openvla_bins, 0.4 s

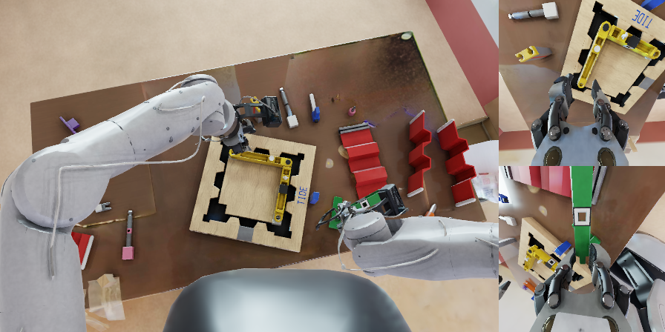R 240 125 922, 6 -9 99, 43 90 6, 25. L -10 -62 926, 33 21 92, 18 94 -28, 33. Camera 1005, 0 -28 -96

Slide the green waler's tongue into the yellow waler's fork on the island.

97 98 122 169 96 102 0 135 115 101 122 119 72 70
